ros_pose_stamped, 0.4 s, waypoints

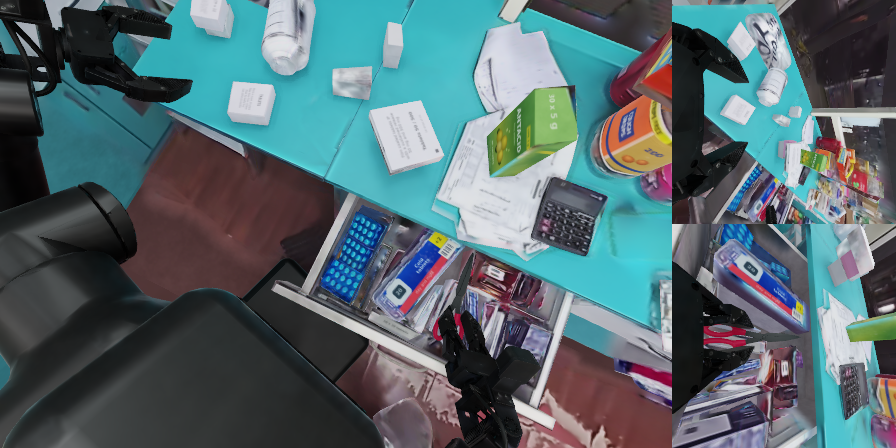R 328 -218 -70, 54 44 -72, 48 -86 -16, 35. L 266 444 196, 75 -30 -59, -37 -93 0, 103. Camera 180 10 668, 14 14 -98, 71 -70 0
right_pose: {position: {x: 0.3280, y: -0.2176, z: -0.0701}, orientation: {x: -0.904, y: -0.202, z: -0.338, w: 0.166}}
right_gripper: {position: 0.0352}
left_pose: {position: {x: 0.2663, y: 0.4438, z: 0.1959}, orientation: {x: 0.874, y: -0.168, z: 0.447, w: 0.084}}
left_gripper: {position: 0.1030}

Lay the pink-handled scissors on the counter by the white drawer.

right_pose: {position: {x: 0.3098, y: -0.2247, z: -0.0394}, orientation: {x: -0.852, y: -0.291, z: -0.387, w: 0.197}}
right_gripper: {position: 0.0000}
